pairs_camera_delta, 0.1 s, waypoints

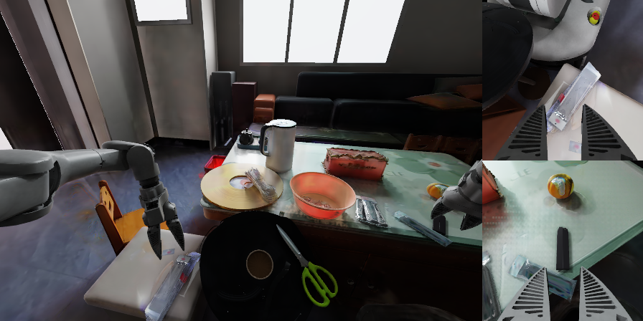R 672 195 630, 32 63 71, 73 31 -61, 59. L -237 305 662, 19 96 23, -93 25 -28, 66. Base. Camera 531, 0 -89 -45

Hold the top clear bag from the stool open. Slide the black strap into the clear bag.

R: position x=+0 y=-5 z=+0 rotation rx=-0.2 ry=-0.2 rz=-0.2 grip=+1 | L: position x=+5 y=+15 z=+5 rotation rx=+0.3 ry=+5.5 rz=+3.8 grip=-1 | base forward=-1 left=+0 turn_left=-0.1
